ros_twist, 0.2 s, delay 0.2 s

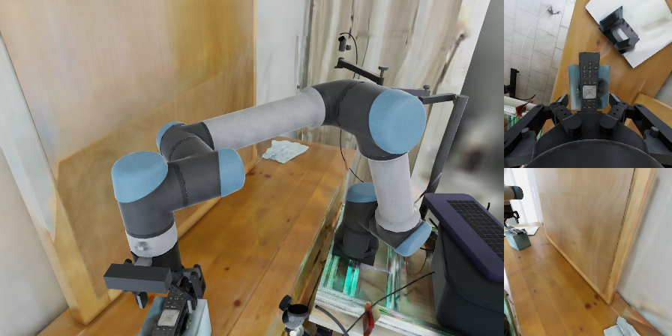R 298 621 197, -1 -1 -100, 95 30 -1, 85. Camera -2 915 704, 35 -80 -49, -92 -40 0

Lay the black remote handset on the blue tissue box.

twist: {linear: {x: 0.009, y: -0.024, z: 0.086}, angular: {x: 0.00, y: 0.00, z: 0.00}}
gripper: {position: 0.085}
